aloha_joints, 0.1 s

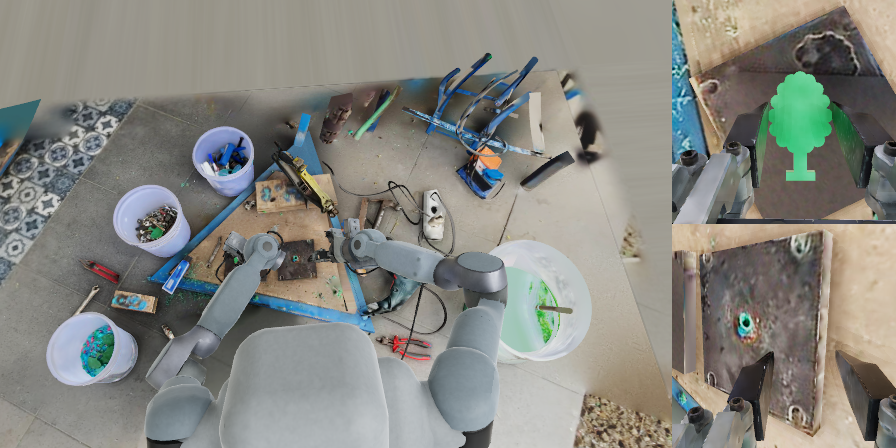R joints -14 64 -66 63 117 -23 8, 474 15 26, 16 55 -82, 8 -84 -54, 42. L joints 42 -70 10 -74 -92 -4 -80, 486 253 51, 22 37 -90, 86 -51 0, 39. Camera 25 -37 1443, 37 -2 -93, -9 -100 -2
[0.724, -1.224, 0.177, -1.288, -1.613, -0.074, -1.400, 0.39, -0.238, 1.119, -1.145, 1.107, 2.044, -0.407, 0.146, 0.41]

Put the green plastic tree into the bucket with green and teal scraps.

[0.791, -1.095, 0.111, -1.479, -1.674, -0.045, -1.467, 0.00, -0.238, 1.119, -1.145, 1.107, 2.044, -0.407, 0.146, 0.40]
